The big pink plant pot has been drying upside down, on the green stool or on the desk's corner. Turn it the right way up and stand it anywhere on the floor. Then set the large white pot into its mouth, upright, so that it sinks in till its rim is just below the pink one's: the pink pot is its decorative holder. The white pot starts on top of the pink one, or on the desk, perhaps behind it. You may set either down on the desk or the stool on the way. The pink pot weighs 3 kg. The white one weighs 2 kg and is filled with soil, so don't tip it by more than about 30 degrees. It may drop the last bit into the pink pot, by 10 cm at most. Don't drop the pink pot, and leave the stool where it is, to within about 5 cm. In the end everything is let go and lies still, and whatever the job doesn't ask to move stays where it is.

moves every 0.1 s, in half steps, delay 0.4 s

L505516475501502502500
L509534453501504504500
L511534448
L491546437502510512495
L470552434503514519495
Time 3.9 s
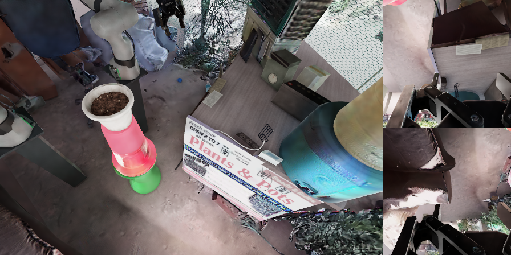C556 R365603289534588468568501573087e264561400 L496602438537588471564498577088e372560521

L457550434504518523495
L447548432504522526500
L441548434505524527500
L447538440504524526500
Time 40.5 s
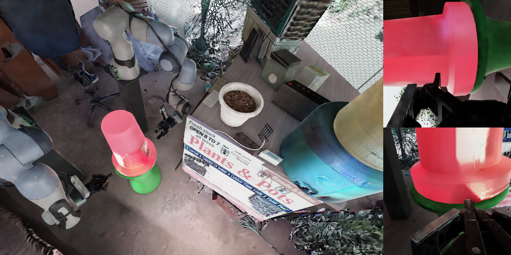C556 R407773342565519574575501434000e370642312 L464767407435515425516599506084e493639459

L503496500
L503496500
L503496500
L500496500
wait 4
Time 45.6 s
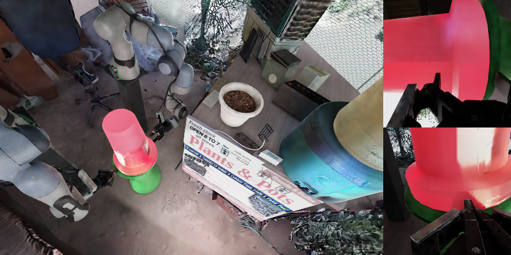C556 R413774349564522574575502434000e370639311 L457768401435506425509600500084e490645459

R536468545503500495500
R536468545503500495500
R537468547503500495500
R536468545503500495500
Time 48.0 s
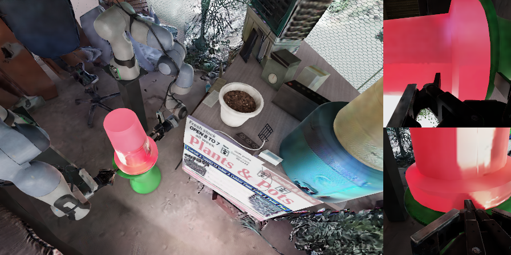C556 R415773351564522574575502434000e371638311 L457769401434506425510600500084e490645459

R503498503
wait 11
R500506500503502497500
R497512500505502493500
R501510504503502495500
R505510509503502495500
R508506512
R510504515
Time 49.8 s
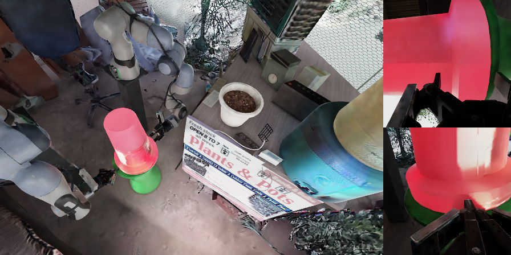C556 R415772351564521574575502434000e371638311 L457769401434506425510600500084e490645459

R511502517
R513500518
R514498520
R514496522
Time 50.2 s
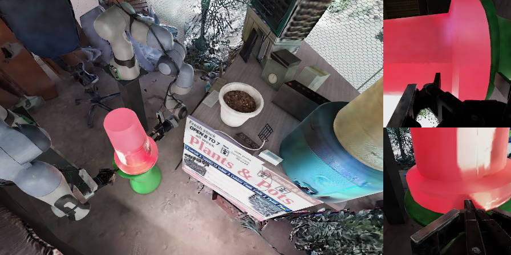C556 R415772351564519574575502434000e371639312 L457769401434506425510600500084e490645459

R515494524
R515492524
R516490525
R518488527
R519486528
R519482528e500486494
R520480530e500484494
R522478532
R522478532
R522478529
R521478527
R521478524
R520478520
R518480518
R518480518
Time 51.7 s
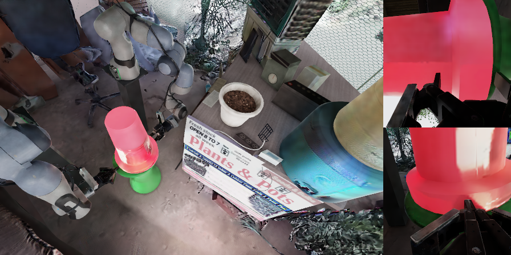C556 R415771353565519574575502434000e371639312 L457769401435506425510600500084e490645459

R519482516
R519482516
R519482516
R519482516
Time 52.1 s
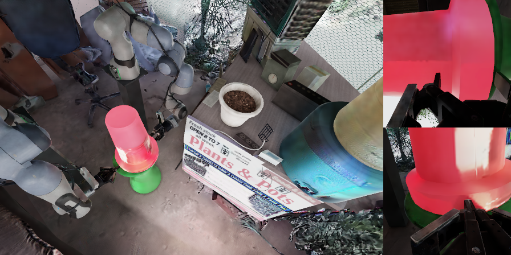C556 R416771353565519574575503434000e371638312 L457769401435506425510600500084e490646459

R519482516
R519482516
R519482516
R519482516
R519482516
R519482516
R519482516 L498502501500500500483
R519482516 L497504503500500500483
R519482516 L495504504500500500460
R519482516 L495504504500500500460
R502474499497502497514 L496502501498500501460
R484466482497502497514 L493490495495502504460
R467450465499502496538 L493490495495502504460
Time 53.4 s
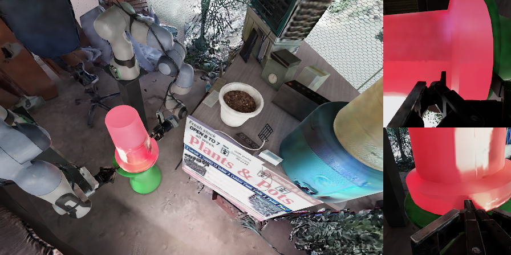C556 R416771353564519574575503434000e371638312 L457769401435507425510600500067e490646459

R449440449500500494527 L493490495495502504460
R436436437502500496524 L495490497
R432426432502500496526 L494484500500504500490
R436414437503500495514 L493478498502504499490
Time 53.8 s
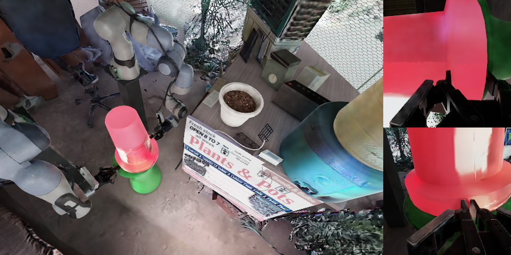C556 R416769353565519574575502434012e371636311 L457771402435508424511599502054e490646459

R440404446505500493513e459424443 L492472497505502496490
R447400456505500493515e460420447 L489464496508502494490
R451398461503500492513 L488454495511502491490
R452396462505500490513 L486448493512502490490
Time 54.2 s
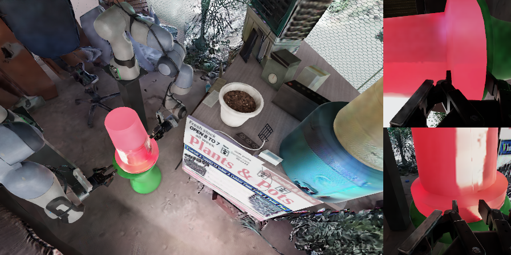C556 R412761347565516574575502434044e370630308 L457771402436508424510599501053e490646459

R458424470502500493500 L489452493512502490490
R454428468502500496514 L488448492515502490490
R452426465503498495514 L487444490515502490490
R448414463505498493513 L484440490517502489490
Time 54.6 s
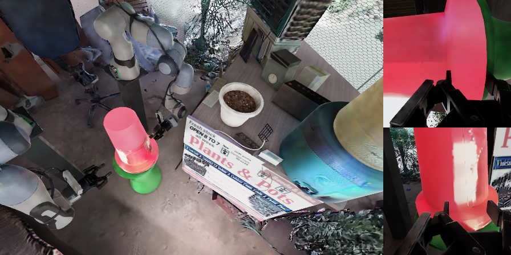C556 R409747343566509574575502434063e367621303 L457770402436510424512599502053e491644458

R436418447503500495511 L482438489519500489490
R426426432503500495509 L481436487521500487490
R421434423502502496509 L481436487522500489490
R413458414 L481436484522500489490
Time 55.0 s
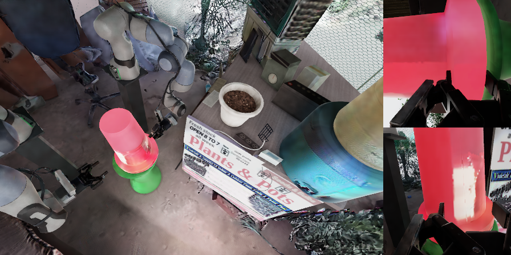C556 R407735341566504575575502434077e365613301 L456766401436515424516599507053e492636456

R409480412e432490451 L483438486523498491490
R405496410e430504449 L484440485522498492490
R407506409 L484440485522498492490
R407514406 L486442486522498492490
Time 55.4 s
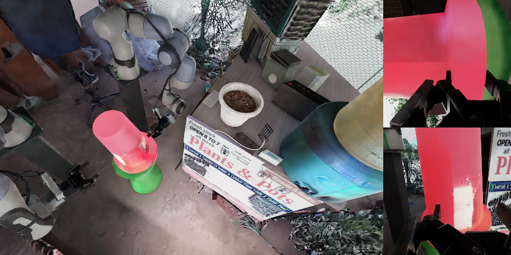C556 R401724334566500575575500434087e361606298 L455761400437523426521597513053e493626452

R408520408 L487442485522498492490
R409528412 L484440482525498492490
R409534418503496503500 L483436477526498491490
R427534442504494502500 L481434474528498489490
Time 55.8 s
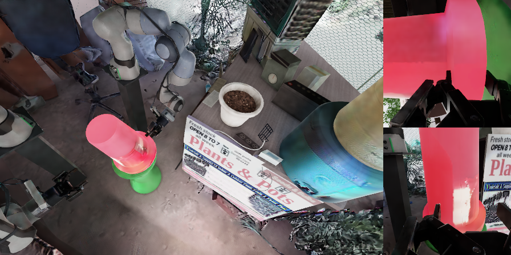C556 R391721323567500574574499433087e354605293 L453756398439532428526595520053e492615449

R442530463504494502500 L481434472531498490490
R456528479503494503500 L481436472531496490490
R462524490504494505500 L482438473529496491490
R464520491502494506500 L484442475528496489490
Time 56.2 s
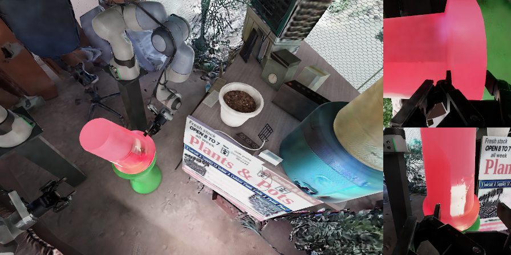C556 R382721312568500574574499432087e349606290 L452751396441540430530591527053e490605446

R464518491501496504500 L485446476526496491490
R470516489 L483450477525496489490
R477514488 L483452477522496489490
R485508492 L482456479522496489490
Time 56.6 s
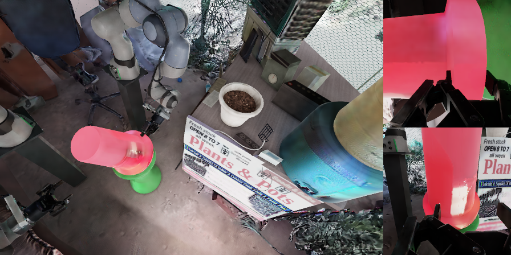C556 R380723310567499574574499433087e346609288 L449744392443551435535586537053e484593441

R493504495 L482458479521496490490
L489468483516496491490
R505496503 L490474485515496493490
R507494505 L492480488513496494490
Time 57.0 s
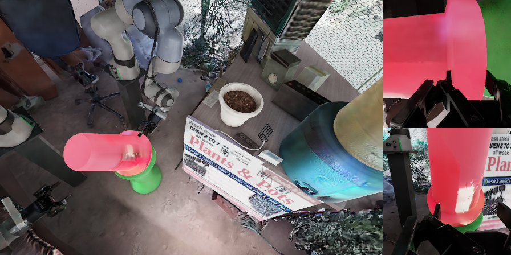C556 R377725309566500575575500434087e345611287 L447739389447559440540580544053e478583438

R507496505 L492486491515496493490
R505496503 L496492495513496494490
R504498505 L496494495513496494490
R503498503 L495494494513496494490
